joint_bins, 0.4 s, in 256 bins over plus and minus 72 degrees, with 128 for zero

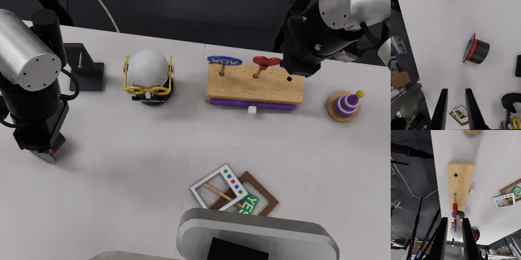R joints -77 -40 53 -54 -80 72 24, 486 -123 208, 4 27 -96, -100 -5 -6, 24. L joints -51 66 -50 -96 78 90 -36, 260 313 189, -35 7 -93, 93 -3 -36, 29. Camera 129 11 934, 24 3 -97, 13 -99 0

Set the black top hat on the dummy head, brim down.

128 126 128 125 128 129 129 69 127 127 109 114 88 124 136 81
